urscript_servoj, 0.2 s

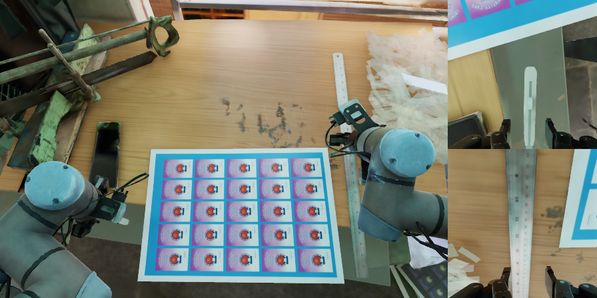R joints 84 -71 131 -179 -85 -8, 564 -233 45, 50 3 -87, -7 100 -1, 44. L joints 61 -107 149 -128 -79 -107, 308 376 43, 4 21 -98, -98 18 0, 45. Camera 196 6 802, 37 10 -92, 12 -99 -6
servoj([1.4631, -1.2445, 2.2877, -3.1189, -1.4854, -0.1455]) # right
rq_move(128) # right
servoj([1.0723, -1.8697, 2.5998, -2.2349, -1.3741, -1.8753]) # left
rq_move(125) # left

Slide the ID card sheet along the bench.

servoj([1.6541, -1.2859, 2.2824, -3.1076, -1.5735, 0.0143]) # right
rq_move(245) # right
servoj([1.0418, -1.9243, 2.5936, -2.2507, -1.2697, -1.6970]) # left
rq_move(9) # left
